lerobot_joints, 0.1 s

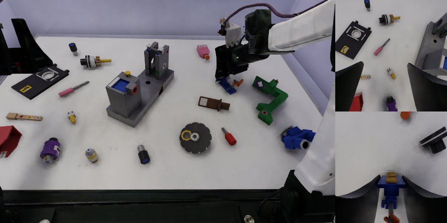R joints 2 112 69 -5 -18 -18, 475 -254 39, 64 31 -70, 44 -90 0, 42. L joints 3 52 41 -14 12 -3, 315 284 201, 90 -16 -41, -12 -99 12, 90. Camera -85 -25 483, 64 -4 -76, -3 -100 3
{"right_j1.pos": 1.5, "right_j2.pos": 111.6, "right_j3.pos": 69.4, "right_j4.pos": -5.5, "right_j5.pos": -17.5, "right_j6.pos": -18.2, "right_grip.pos": 46, "left_j1.pos": 2.6, "left_j2.pos": 52.5, "left_j3.pos": 41.1, "left_j4.pos": -13.6, "left_j5.pos": 12.0, "left_j6.pos": -2.6, "left_grip.pos": 100}

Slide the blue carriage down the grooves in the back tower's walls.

{"right_j1.pos": 2.5, "right_j2.pos": 109.3, "right_j3.pos": 72.4, "right_j4.pos": -11.0, "right_j5.pos": -15.9, "right_j6.pos": -16.8, "right_grip.pos": 0, "left_j1.pos": 2.6, "left_j2.pos": 52.5, "left_j3.pos": 41.1, "left_j4.pos": -13.6, "left_j5.pos": 12.0, "left_j6.pos": -2.6, "left_grip.pos": 100}
